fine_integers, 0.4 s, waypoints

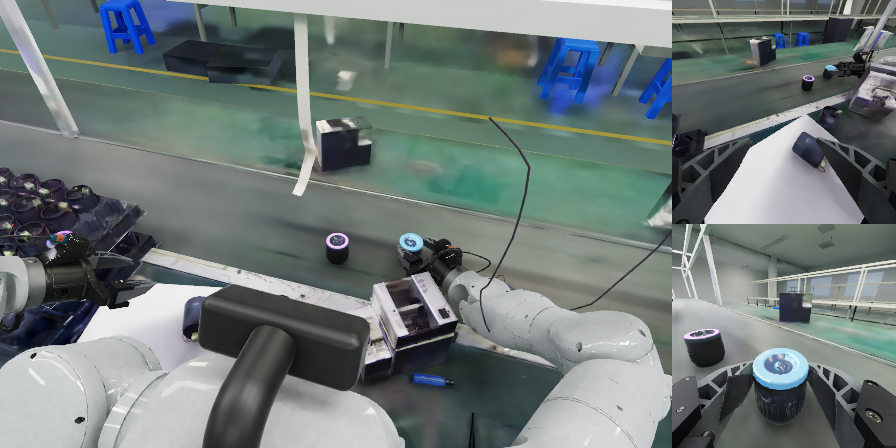R 631 -54 56, 69 70 -17, 72 -70 0, 58. L 257 403 206, 74 -33 -58, -39 -92 2, 79. Camera -87 -88 774, 70 22 -68, 31 -95 0
63067,-5430,5623,-19218,-8139,-16166,5766,25698,40334,20626,25795,-5098,13153,7872

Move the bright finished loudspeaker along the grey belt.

62938,-5347,4752,-19215,-8107,-16134,1658,25698,40334,20627,25795,-5098,13153,7880
